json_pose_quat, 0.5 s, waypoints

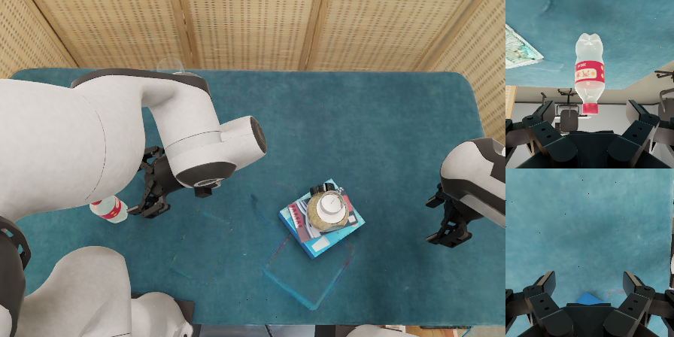R 299 -338 124, -18 18 -97, -97 12 20, 80. L 267 322 158, -26 81 -53, -95 -31 0, 85. Camera 79 35 871, 36 4 -93, 14 -99 1
{"right": {"position": [0.299, -0.338, 0.124], "rotation": [0.006, 0.652, -0.747, -0.127], "gripper": 0.080}, "left": {"position": [0.267, 0.322, 0.158], "rotation": [0.285, -0.708, 0.515, 0.390], "gripper": 0.085}}

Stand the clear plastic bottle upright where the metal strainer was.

{"done": true}
